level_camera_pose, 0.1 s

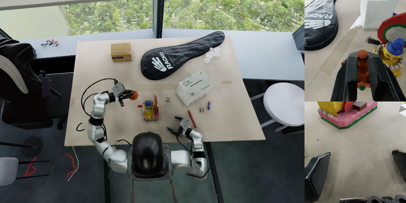R 121 1021 219, -77 33 54, 61 12 78, 82. L -114 823 340, 81 43 39, 45 -4 -89, 12. Camera 1039, 0 94 33, 100 0 0
R530755305423533554561512578082 L472706335581543539545496411012

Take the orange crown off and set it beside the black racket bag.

L468714338575543550556498417000
